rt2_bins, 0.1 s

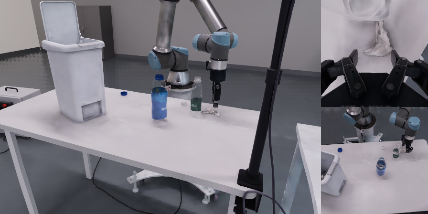R 198 472 59, 0 -1 -100, -72 -70 1, 64. Camera 1030 1127 484, -56 -72 -40, -79 61 0

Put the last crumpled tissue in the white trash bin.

0 128 127 128 128 128 128 70
